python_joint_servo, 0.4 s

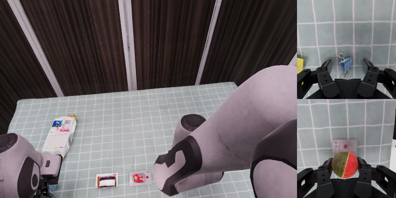R joints 16 -2 2 -171 5 169 55, 304 -159 44, 0 2 -100, -100 -4 0, 45. L joints 43 1 -26 -174 3 175 57, 279 326 25, 0 -1 -100, -100 -4 0, 61. Camera 9 -36 809, 66 -2 -75, -4 -100 -1
right.servo_j([0.274, -0.036, 0.028, -2.978, 0.091, 2.946, 0.952])
right.gripper.move(0.045)
left.servo_j([0.745, 0.020, -0.456, -3.041, 0.044, 3.052, 0.991])
left.gripper.move(0.061)

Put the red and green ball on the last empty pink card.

right.servo_j([0.287, 0.034, 0.042, -2.970, 0.104, 3.009, 0.975])
right.gripper.move(0.006)
left.servo_j([0.747, 0.017, -0.467, -3.047, 0.039, 3.053, 0.990])
